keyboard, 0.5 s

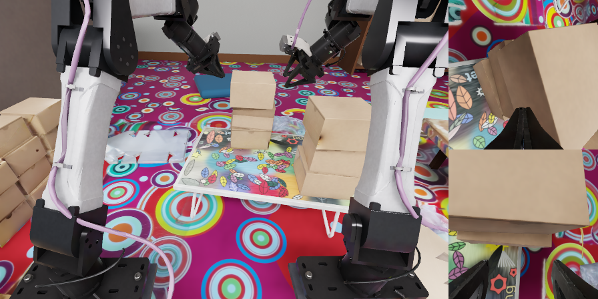R 192 198 653, -59 75 30, 8 -32 94, 47. L -6 194 669, 64 71 28, 76 -56 -33, 0. Camera 623, 1 57 82, 100 -2 0

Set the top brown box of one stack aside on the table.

R> a20 f31 s10 k3 j1 x1 L> d16 f32 s11 k3 j1
